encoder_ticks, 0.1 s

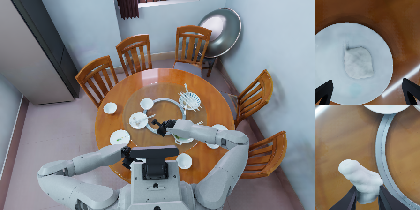R joints -66 -45 96 102 -74 -46 -7, 545 -49 143, 23 37 -90, 83 -56 -2, 27. L joints 46 60 -88 -118 -15 23 62, 329 157 84, -12 -17 -98, -82 57 0, 89. Camera -82 3 1459, 56 -3 -83, -6 -100 0
1298,1535,3139,3205,1202,1524,1974,27,2572,2731,1046,701,1876,2315,2752,89

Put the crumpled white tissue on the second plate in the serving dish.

1300,1498,3140,3213,1203,1530,1976,24,2573,2720,1045,709,1875,2313,2754,90
